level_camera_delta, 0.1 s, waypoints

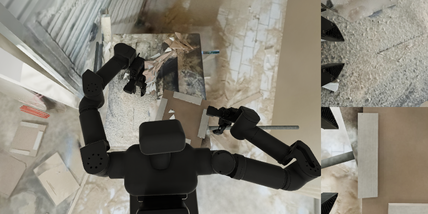R 318 1126 261, -17 98 5, 28 0 96, 108. L -148 1103 441, -9 97 -22, -93 0 37, 44. Camera 1164, -1 95 30, 100 1 0

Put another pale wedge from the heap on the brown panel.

R501500500500501501500 L481499512500505499501
